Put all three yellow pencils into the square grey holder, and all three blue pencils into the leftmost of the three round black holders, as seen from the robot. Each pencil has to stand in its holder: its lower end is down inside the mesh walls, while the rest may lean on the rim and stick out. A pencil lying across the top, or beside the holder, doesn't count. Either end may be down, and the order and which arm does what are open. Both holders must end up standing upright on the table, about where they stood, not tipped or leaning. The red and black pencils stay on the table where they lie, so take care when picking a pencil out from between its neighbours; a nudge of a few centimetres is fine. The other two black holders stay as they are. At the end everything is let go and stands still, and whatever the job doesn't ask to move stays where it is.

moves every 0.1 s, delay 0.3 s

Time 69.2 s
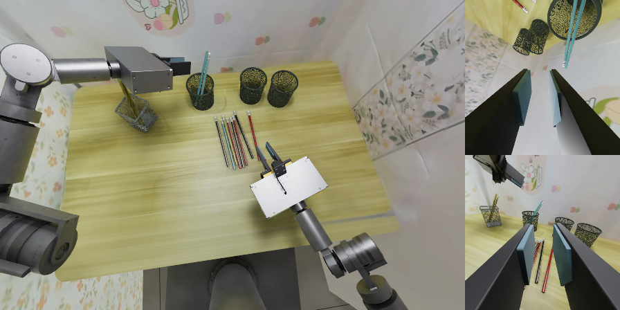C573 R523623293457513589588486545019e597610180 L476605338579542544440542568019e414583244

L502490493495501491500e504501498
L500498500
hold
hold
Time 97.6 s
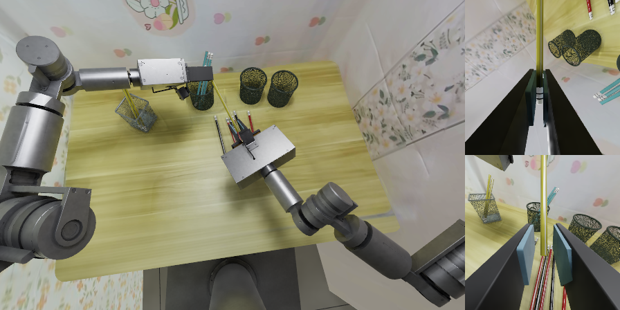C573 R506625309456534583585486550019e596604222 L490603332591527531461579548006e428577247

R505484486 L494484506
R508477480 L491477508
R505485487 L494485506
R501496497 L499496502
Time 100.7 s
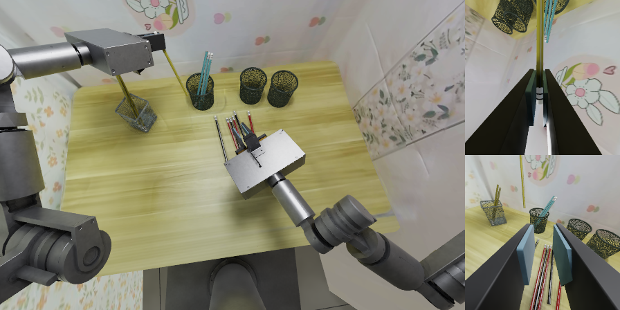C573 R508617302456533584585485550019e598605220 L463592345564542565423533555006e430585240

L477499498503494506495e502506493
L458498494504490511495e502511488
L444497489505487514495e502514484
L439495485505485513495e503515482
L447496482504486510495e503513483
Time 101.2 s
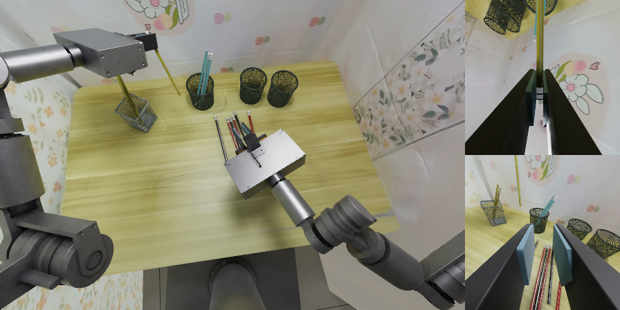C573 R508617302456533584585485550019e598605220 L456592344557544570418526550006e430586238

L466497487502491506495e502508489
L487499494500497502495e501503496
L497499499
hold
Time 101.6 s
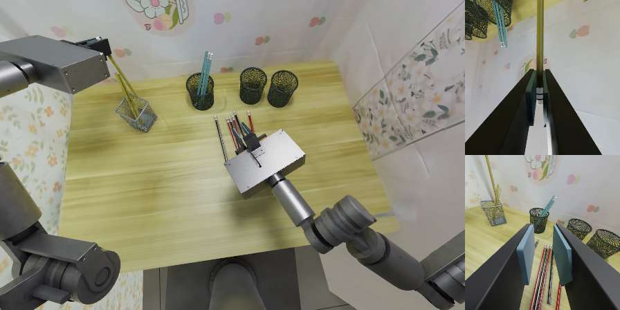C573 R508617302456533584585485550019e598605220 L431590337532547582406507532006e431591232

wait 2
L501506499501499500495
L501512498
L501510498
L500510499
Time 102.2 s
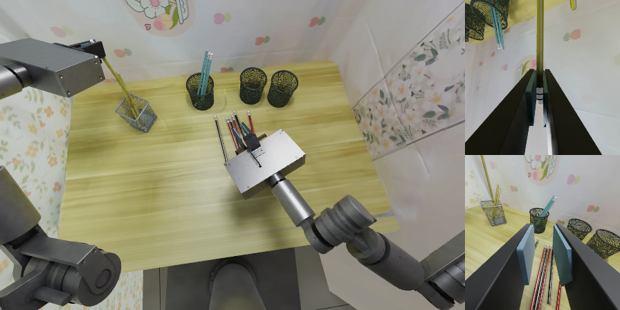C573 R508617302456533584585485550019e598605220 L431590337532547582406507532006e432592231

L500512499
L501515498
L501515498
L500515498
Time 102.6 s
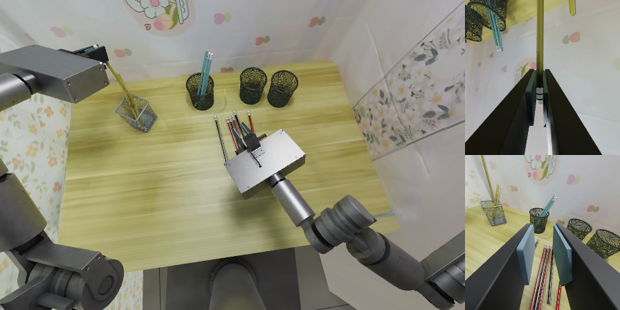C573 R508617302456533584585485550019e598605220 L431594337531546583405507531006e432594228

L500515499
L500515498
L501515498
L501514498
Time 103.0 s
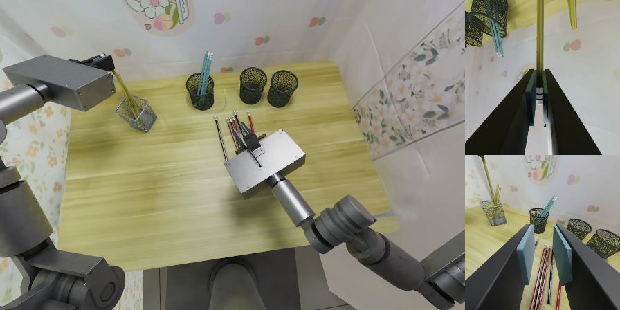C573 R508617302456533584585485550019e598605220 L432600336531546583405507532006e432596225

L500515498
L500515498
L500515498
L500515498
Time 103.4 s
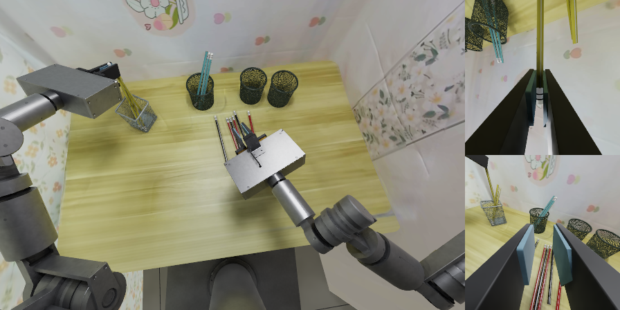C573 R508617302456533584585485550019e598605220 L432606336531546583405507532006e432598222

L500514498
L501512499
L500510499
L500505499500500501514
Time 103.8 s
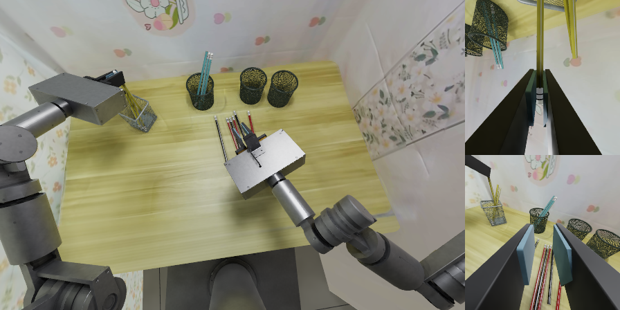C573 R508617302456533584585485550019e598605220 L432612335531546583405507532006e432599220

L500502500500500501514e495502499
L500500500500500500508e494502499
hold
hold
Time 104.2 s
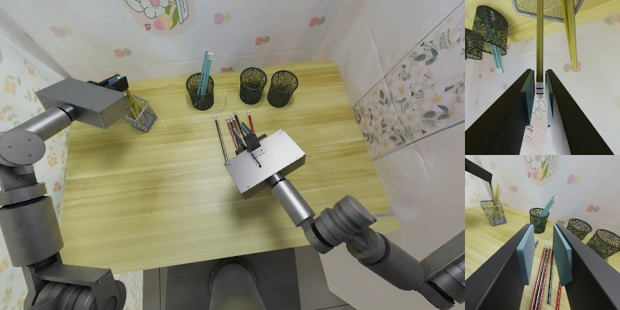C573 R508617302456533584585485550019e598605220 L432615335531547583405507531015e432600218

hold
L497494494
L495488489
L494482487500500500521
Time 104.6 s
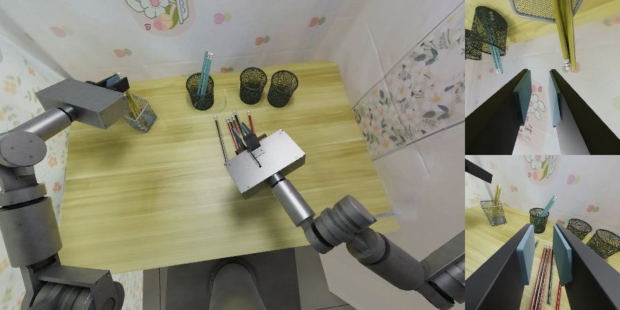C573 R508617302456533584585485550019e598605220 L432615335531547583405507531019e431601218

L494478485500500500521
L494476485500500500508
L494476485
L496486492
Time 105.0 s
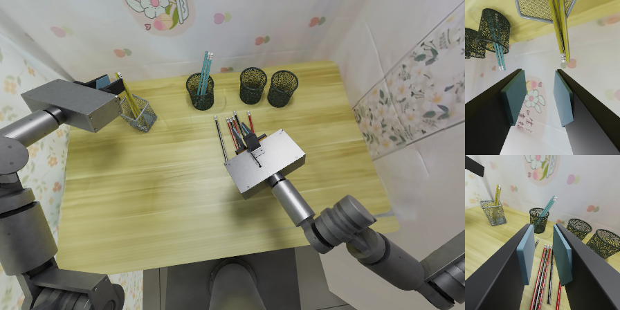C573 R508617302456533584585485550019e598605220 L430610330531547583405507531035e431601217

L499496499
hold
hold
hold
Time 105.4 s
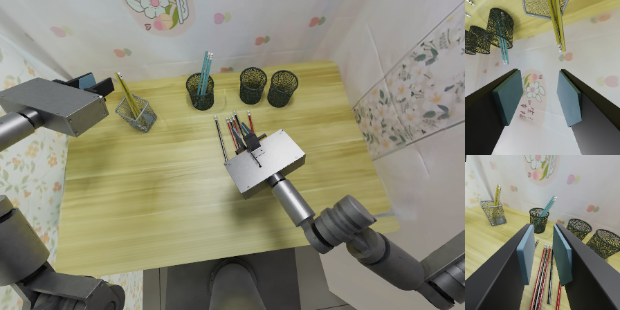C573 R508617302456533584585485550019e598605220 L428603325531547583405507531039e431601217

hold
hold
hold
hold
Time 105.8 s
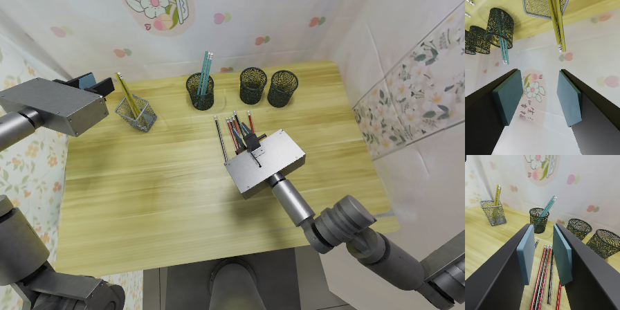C573 R508617302456533584585485550019e598605220 L428603325531547583405507531039e431601217

hold
hold
hold
hold
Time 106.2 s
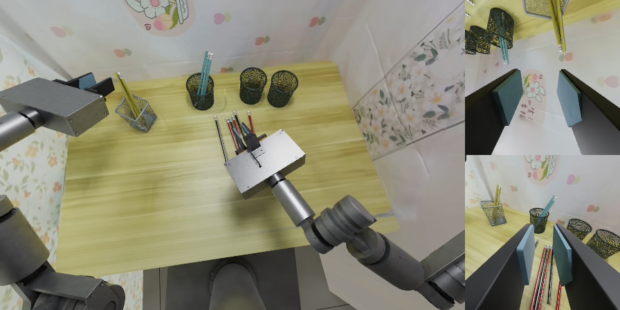C573 R508617302456533584585485550019e598605220 L428603325531547583405507531039e431601217

hold
hold
hold
hold
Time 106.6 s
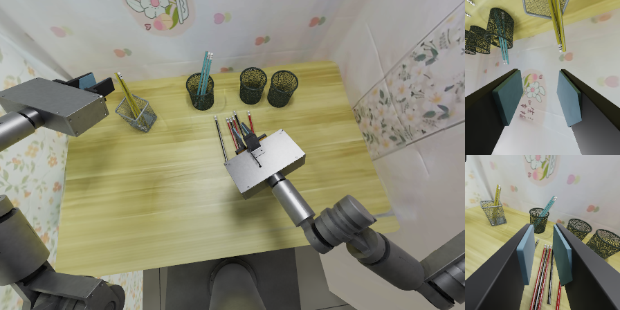C573 R508617302456533584585485550019e598605220 L428603325531547583405507531039e431601217

done
